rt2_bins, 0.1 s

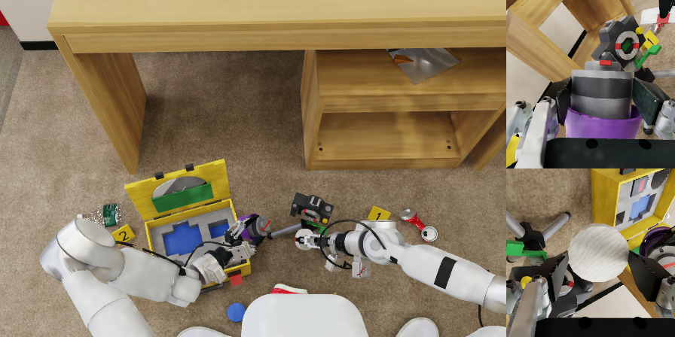R 433 -89 288, 32 57 -75, -19 82 55, 62. L 467 46 314, 67 -69 -27, -65 -37 -66, 60. Camera -8 50 1581, 47 1 -88, 0 -100 -1

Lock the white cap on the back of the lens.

0 135 140 144 133 115 148 153 128 128 128 128 128 128 157
